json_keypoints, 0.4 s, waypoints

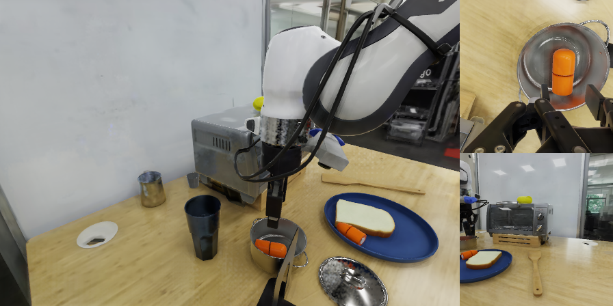R 505 212 102, -1 5 -100, -48 88 5, 45. Camera 299 535 415, 66 -63 -41, -69 -72 -2
{"arm": {"points": [506.4, 205.9, 221.6, 520.8, 184.0, 100.1, 489.8, 240.5, 103.4]}}

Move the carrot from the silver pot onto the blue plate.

{"arm": {"points": [505.0, 210.4, 222.4, 516.9, 189.6, 100.4, 484.4, 246.2, 105.1]}}
